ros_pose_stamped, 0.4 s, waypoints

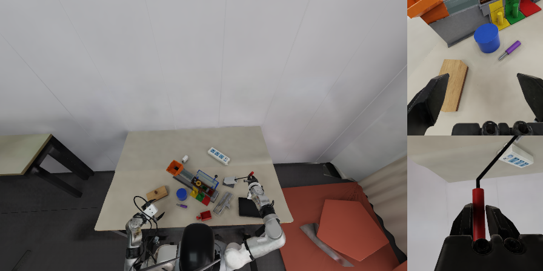R 398 -275 202, 87 0 -50, 4 100 7, 15. L 232 250 132, 69 -44 -57, -69 -64 -34, 82. Camera -47 -39 1093, 65 4 -76, 3 -100 -3
right_pose: {position: {x: 0.3976, y: -0.2755, z: 0.2017}, orientation: {x: 0.034, y: 0.864, z: 0.021, w: 0.502}}
right_gripper: {position: 0.0147}
left_pose: {position: {x: 0.2325, y: 0.2502, z: 0.1321}, orientation: {x: 0.777, y: -0.425, z: 0.463, w: 0.033}}
left_gripper: {position: 0.0818}

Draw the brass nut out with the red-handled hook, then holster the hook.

right_pose: {position: {x: 0.3969, y: -0.2642, z: 0.1842}, orientation: {x: 0.005, y: 0.846, z: 0.036, w: 0.532}}
right_gripper: {position: 0.0000}
left_pose: {position: {x: 0.2325, y: 0.2503, z: 0.1321}, orientation: {x: 0.777, y: -0.425, z: 0.463, w: 0.033}}
